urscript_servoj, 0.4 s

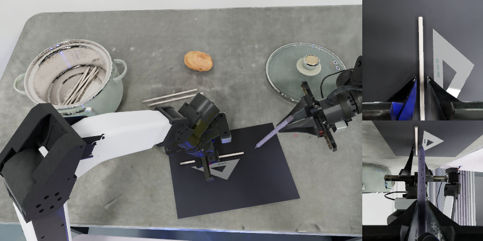R joints -2 117 86 -87 -61 58, 316 -160 138, -21 88 -42, -97 -23 1, 9. L joints -43 112 68 -25 12 33, 290 -11 16, 9 -40 -91, -97 -23 1, 12. Camera -3 6 720, 49 9 -87, 7 -100 -7
servoj([-0.0302, 2.0374, 1.4997, -1.5159, -1.0587, 1.0053]) # right
rq_move(229) # right
servoj([-0.7467, 1.9612, 1.1916, -0.4354, 0.2029, 0.5679]) # left
rq_move(219) # left

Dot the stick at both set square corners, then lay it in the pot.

rq_move(255) # right
servoj([-0.7126, 1.8719, 1.1184, -0.4566, 0.2096, 0.5947]) # left
